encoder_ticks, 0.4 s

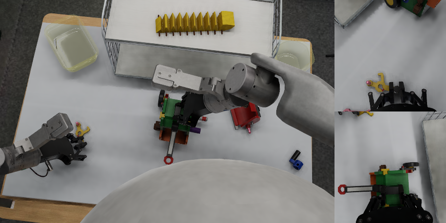R joints 59 28 -91 -83 38 35 29, 397 37 132, 5 50 -86, 100 -8 1, 24. L joints -20 64 78 -77 -44 -15 -18, 319 282 31, 44 -56 -70, -79 -61 -1, 10. Camera 96 34 1021, 32 4 -95, 11 -99 0
2722,2365,1009,1104,2478,2450,2380,24,1823,2780,2931,1171,1553,1876,1849,10

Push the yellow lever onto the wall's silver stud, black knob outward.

2722,2365,1008,1104,2479,2450,2380,9,1820,2816,2927,1121,1546,1892,1853,0
